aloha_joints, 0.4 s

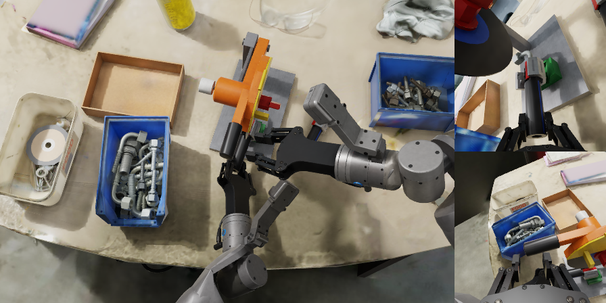R joints 31 52 -32 -115 60 44 29, 416 -40 295, 30 86 -41, 89 -41 -20, 31. L joints -10 6 59 -86 3 44 44, 470 -11 54, 94 1 -33, -24 -68 -69, 25. Camera 118 9 1100, 34 0 -94, 0 -100 0
[-0.180, 0.107, 1.023, -1.503, 0.048, 0.775, 0.769, 0.34, 0.535, 0.915, -0.553, -1.999, 1.053, 0.771, 0.503, 0.42]

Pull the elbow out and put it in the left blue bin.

[-0.092, 0.518, 1.126, -1.867, 0.066, 0.607, 0.608, 0.00, -0.043, 1.278, -0.235, -1.998, 1.428, 0.434, 0.715, 0.44]
